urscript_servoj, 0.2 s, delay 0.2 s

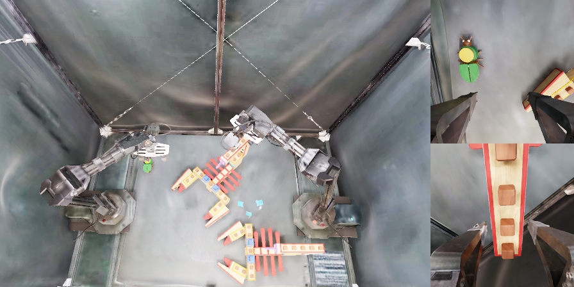R joints -39 18 -26 0 99 -83, 277 -126 239, -3 -5 -100, 72 69 -5, 48. L joints 49 -11 30 0 66 -44, 215 274 137, 4 -5 -100, 1 -100 5, 64. Camera -220 17 1235, 43 -1 -90, 2 -100 2
servoj([-0.6774, 0.3208, -0.4484, -0.0013, 1.7302, -1.4484]) # right
rq_move(78) # right
servoj([0.8474, -0.1922, 0.5303, 0.0076, 1.1575, -0.7617]) # left
rq_move(16) # left

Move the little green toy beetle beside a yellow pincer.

rq_move(80) # right
servoj([0.9961, -0.1970, 0.6606, 0.0078, 1.0809, -0.6205]) # left
rq_move(11) # left
